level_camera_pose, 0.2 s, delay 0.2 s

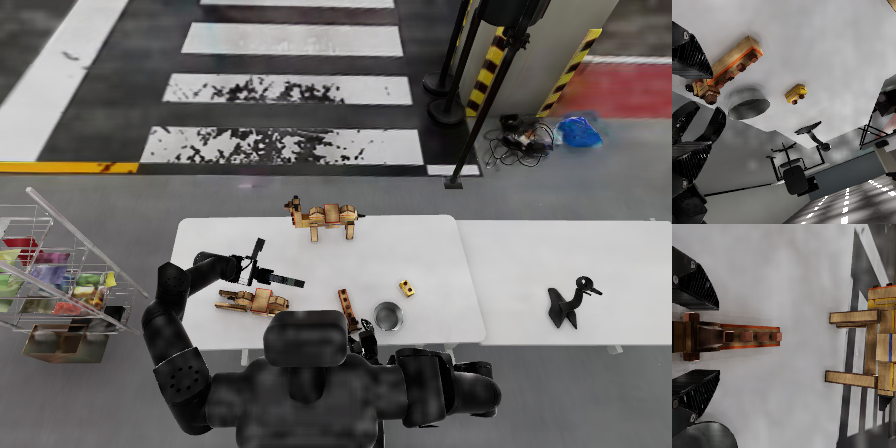R 94 1361 405, -22 51 83, 97 -1 26, 54. L -109 1241 518, 94 33 -8, 27 -87 -41, 58. Camera 1429, 1 85 53, 100 -2 0
R524840351478551583597499526054 L473810379594533492527413459058

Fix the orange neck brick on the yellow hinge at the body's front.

R519835365484580558596500527056 L473810379594533492527413459059
